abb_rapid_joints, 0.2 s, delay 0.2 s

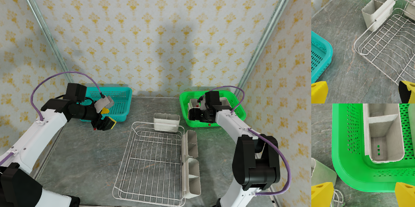R joints 3 101 77 -30 -8 7, 453 -255 143, 57 17 -80, 3 -98 -19, 69. L joints -2 84 81 -53 32 39, 348 184 254, 42 -57 -70, -81 -59 0, 76. Camera -100 -41 810, 70 2 -72, 3 -100 0
T_ROB_R: MoveAbsJ [3.0,100.5,76.6,-30.3,-7.7,7.5], vmax, fine, tool0;
T_ROB_R: g_MoveTo 68.7;
T_ROB_L: MoveAbsJ [-1.9,84.0,80.7,-53.2,32.3,38.7], vmax, fine, tool0;
T_ROB_L: g_MoveTo 76.3;

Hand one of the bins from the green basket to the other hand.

T_ROB_R: MoveAbsJ [1.0,99.8,70.7,-7.6,-6.9,3.6], vmax, fine, tool0;
T_ROB_R: g_MoveTo 68.3;
T_ROB_L: g_MoveTo 76.8;
